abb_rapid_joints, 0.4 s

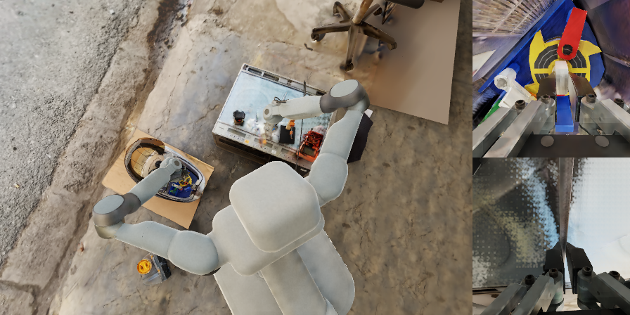R joints 22 36 -101 95 -27 -29 -53, 469 -434 204, 31 -43 -85, 82 57 0, 6. L joints -13 -47 93 -90 -136 25 -40, 403 218 124, 3 0 -100, -8 -100 0, 12. Camera 23 89 1531, 23 -13 -96, -49 -87 0
T_ROB_R: MoveAbsJ [22.4,36.3,-100.7,95.0,-27.4,-29.4,-53.4], vmax, fine, tool0;
T_ROB_R: g_MoveTo 5.9;
T_ROB_L: MoveAbsJ [-12.5,-47.0,93.1,-90.3,-135.8,24.8,-40.5], vmax, fine, tool0;
T_ROB_L: g_MoveTo 12.0;

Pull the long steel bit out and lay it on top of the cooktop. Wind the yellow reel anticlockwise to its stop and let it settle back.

T_ROB_R: MoveAbsJ [21.1,35.4,-98.6,95.1,-29.0,-28.9,-54.5], vmax, fine, tool0;
T_ROB_R: g_MoveTo 18.0;
T_ROB_L: MoveAbsJ [-9.6,-45.3,90.2,-93.5,-142.6,10.3,-46.7], vmax, fine, tool0;
T_ROB_L: g_MoveTo 6.4;
